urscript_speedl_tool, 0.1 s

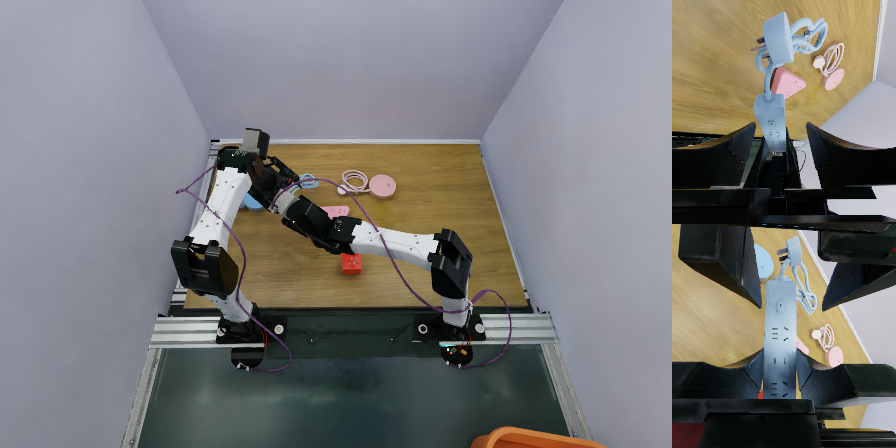R -81 774 463, -43 51 74, 60 -45 66, 42. L -131 742 511, 26 90 36, 63 -44 64, 79. Camera 955, 1 87 49, 100 -1 0

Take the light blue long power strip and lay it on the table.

speedl(in_tool([-0.001, 0.002, 0.003, 0.02, 0.02, 0.03]), a=5) # right
rq_move(255) # right
speedl(in_tool([0.015, -0.006, -0.118, 0.02, 0.16, 0.06]), a=5) # left
rq_move(12) # left
